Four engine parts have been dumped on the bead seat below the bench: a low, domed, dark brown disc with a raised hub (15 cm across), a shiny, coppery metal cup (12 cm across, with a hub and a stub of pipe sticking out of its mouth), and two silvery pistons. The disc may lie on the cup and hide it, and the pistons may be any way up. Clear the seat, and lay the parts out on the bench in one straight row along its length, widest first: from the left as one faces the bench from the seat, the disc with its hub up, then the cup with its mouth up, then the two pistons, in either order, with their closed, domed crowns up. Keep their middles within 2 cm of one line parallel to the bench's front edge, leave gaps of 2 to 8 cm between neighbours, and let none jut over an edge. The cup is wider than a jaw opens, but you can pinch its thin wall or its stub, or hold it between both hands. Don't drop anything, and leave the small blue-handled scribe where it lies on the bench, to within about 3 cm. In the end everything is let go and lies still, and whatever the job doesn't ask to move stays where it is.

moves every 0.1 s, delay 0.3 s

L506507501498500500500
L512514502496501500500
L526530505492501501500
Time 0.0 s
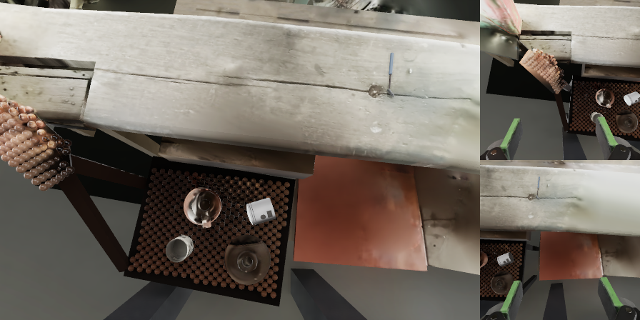C579 R598526238503589546600500493091e575480091 L394521247502587550600500496091e406481096

L539542508489502501500
L551554511485502501500
L558561514484502501500
L560565516483501501500
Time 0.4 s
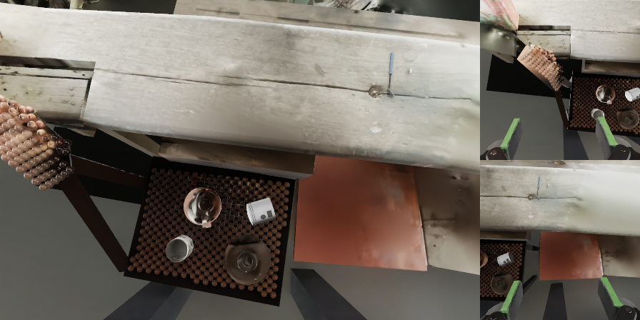C579 R598526238503589546600500493091e575480091 L398528246501590544600501494091e406478099

L561567516483501500500
L561568514484501500489
L561567513485501500489
L562566512486501500491
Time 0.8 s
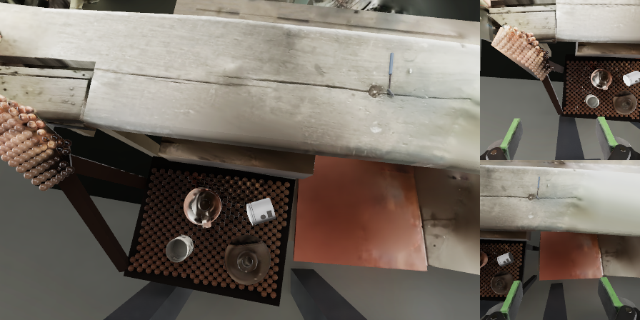C579 R598526238503589546600500493091e575480091 L412544248500595531600503492091e405469109

L563566511486501500500
L564567508488500499500
L565568506489500499500
L565569502491500499500
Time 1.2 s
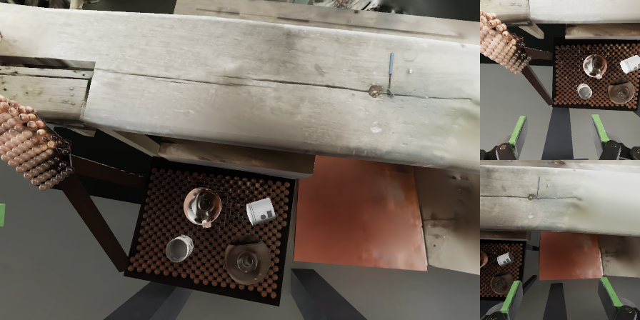C579 R598526238503589546600500493091e575480091 L430568249498599514599504488080e407458133

L564569499492500499500
L562570496494499499500
L561570494496499499500
L559571490497499499500
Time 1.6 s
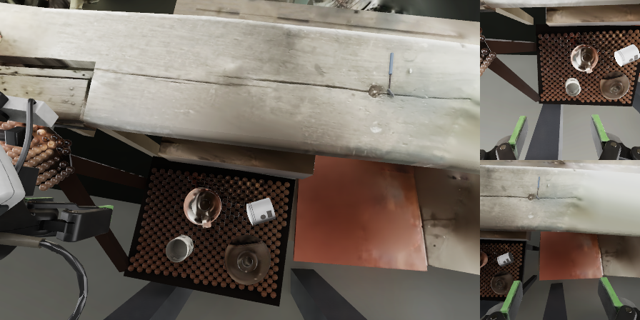C579 R598526238503589546600500493091e575480091 L448588248498600505599503487080e412454157

L559572486
L558573482
L556573479
L552574477
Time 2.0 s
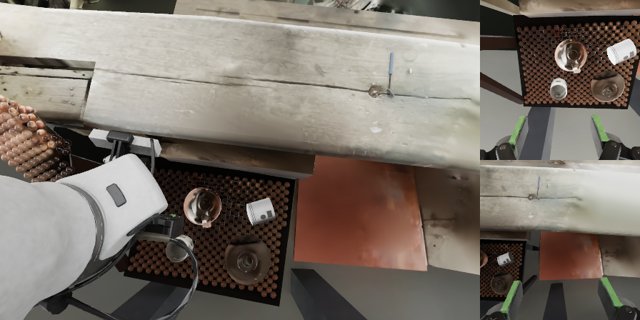C579 R598526238503589546600500493091e575480091 L463609243497600502599504486080e418458181

L549575476
L547575474
L545575472
L543574470
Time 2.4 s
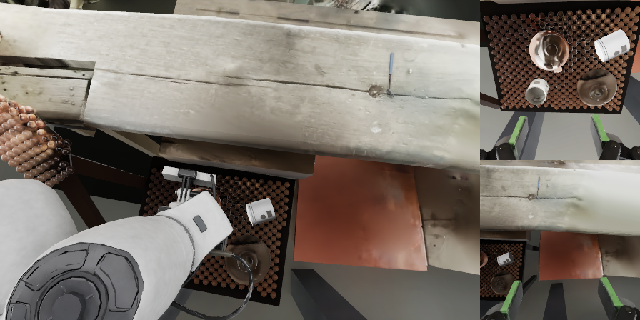C579 R598526238503589546600500493091e575480091 L477630234498600500599502486080e430470198

L542574469
L539571470
L537568472
L532560476
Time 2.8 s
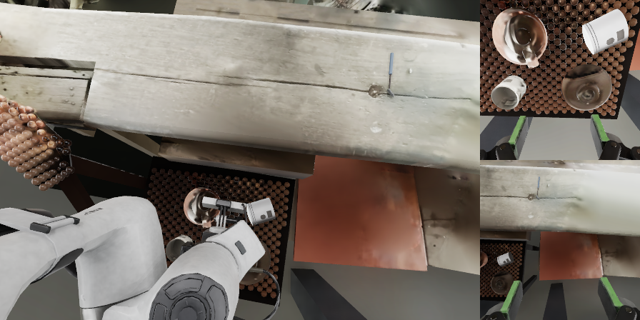C579 R598526238503589546600500493091e575480091 L489651222497600499599502487080e449485204

L529553479502499498500
L524540487502499498500
L519529492502499498500
L514516499502498498500
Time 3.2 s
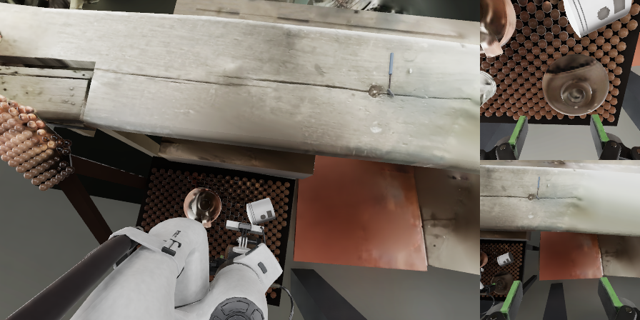C579 R598526238503589546600500493091e575480091 L497670211497600499599503486080e465501200

L511507504502498498500
L509501506502498498500
L507499505
L507499504
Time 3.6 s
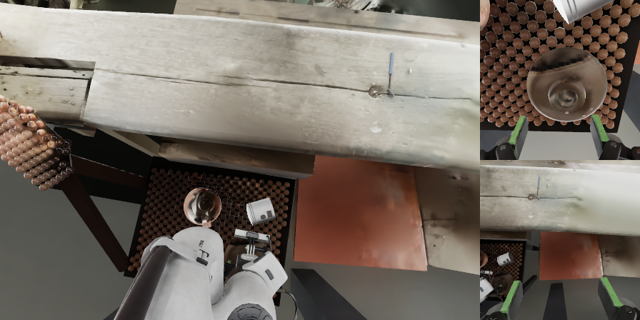C579 R598526238503589546600500493091e575480091 L499677207497600499599503486080e471509198

L506499502
L505499501
L503500500
L502500500
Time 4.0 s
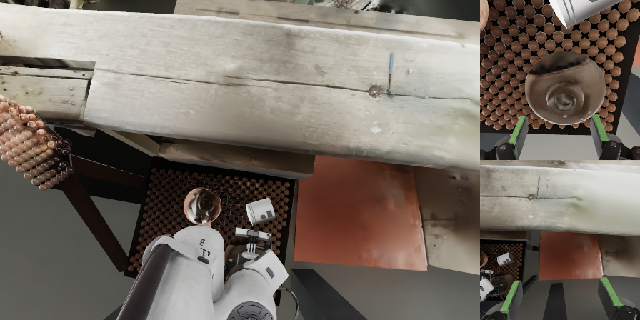C579 R598526238503589546600500493091e575480091 L501677209498600500599502487080e471509197

hold
hold
hold
hold
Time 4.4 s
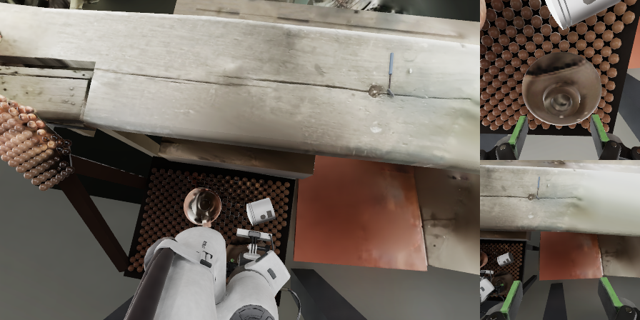C579 R598526238503589546600500493091e575480091 L502677208499600501599501487080e472510196

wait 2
L501508499
L501516498
L502523497500500499500
L502528497
L502526497
L502523499
L503519500
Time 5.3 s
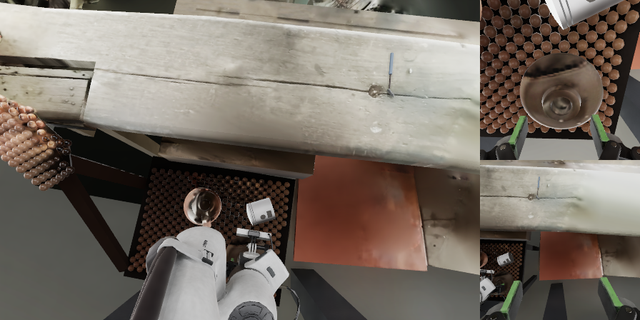C579 R598526238503589546600500493091e575480091 L502680208499600501599501488080e473513196

L503516502
L502514502
L502514502
L501510501
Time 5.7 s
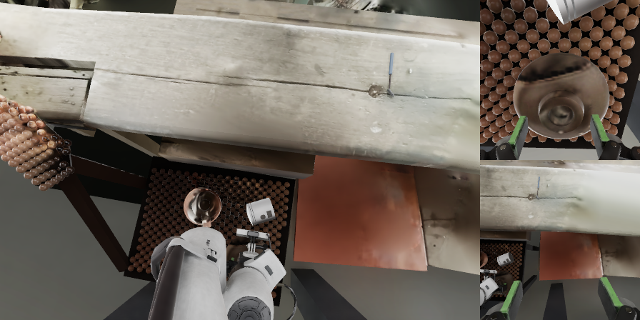C579 R598526238503589546600500493091e575480091 L502688207499600500599501488080e475520196

L501506500
L501503500
hold
hold
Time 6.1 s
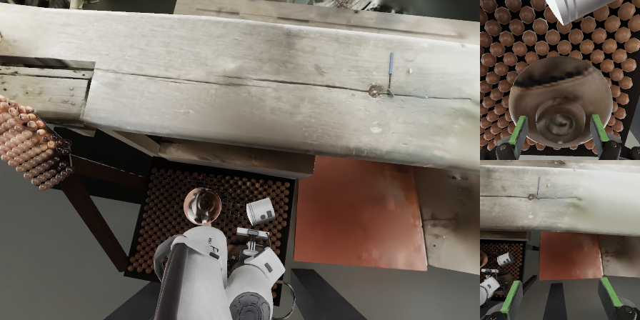C579 R598526238503589546600500493091e575480091 L502691208499600501599501488080e475523196

hold
hold
hold
hold
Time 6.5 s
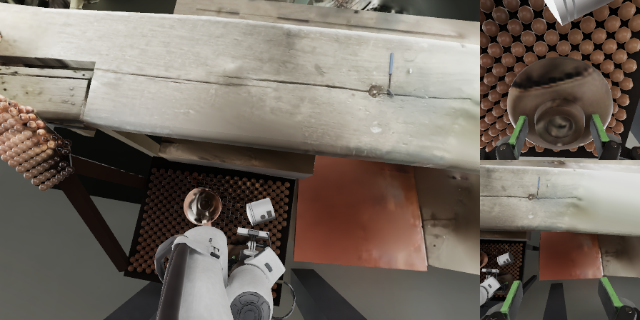C579 R598526238503589546600500493091e575480091 L502691208500600501599501488080e476524196

hold
hold
L500500500500501499460
L500500500500501499460
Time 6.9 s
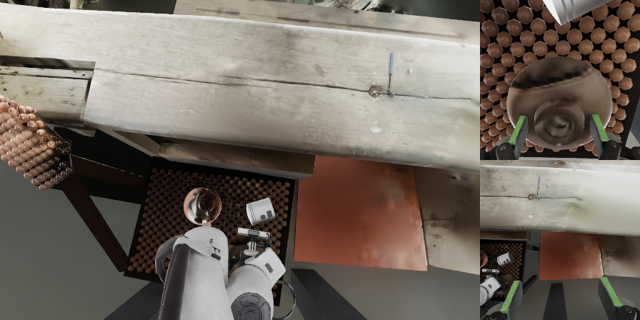C579 R598526238503589546600500493091e575480091 L502691208499600501599501488080e476524196

L500500500500501500460
L499500500500500500460
L499500499500500500460
L499500499500500500460
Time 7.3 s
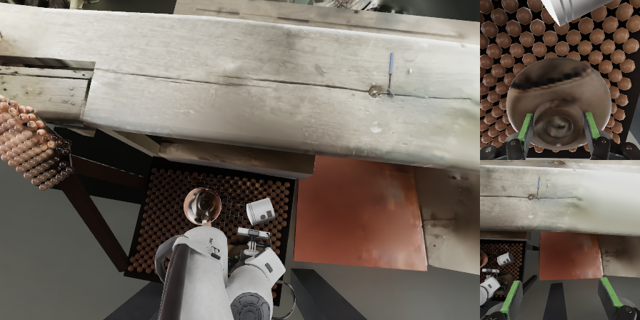C579 R598526238503589546600500493091e575480091 L502691208500600501599500488063e476524196

L499500499500500500460
hold
hold
hold
